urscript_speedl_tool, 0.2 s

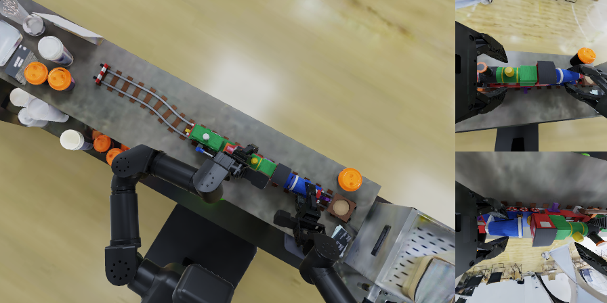R 287 1344 -35, 6 73 68, 34 -65 68, 50. L 85 1316 65, 35 93 9, -46 26 -85, 70. Camera 1438, 0 100 8, 100 0 0

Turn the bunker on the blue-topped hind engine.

speedl(in_tool([-0.004, 0.001, -0.002, -0.25, -0.02, -0.04]), a=5) # right
rq_move(140) # right
speedl(in_tool([0.000, 0.000, 0.000, 0.00, 0.00, 0.00]), a=5) # left
rq_move(66) # left
